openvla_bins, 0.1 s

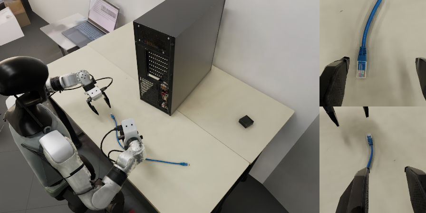R -138 92 977, -36 -42 83, 93 -25 27, 31. L -260 13 1099, 45 83 32, -79 54 -30, 57. Camera 905, 0 -66 -75

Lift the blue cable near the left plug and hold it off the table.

128 128 128 128 128 128 94 132 129 125 134 131 140 165
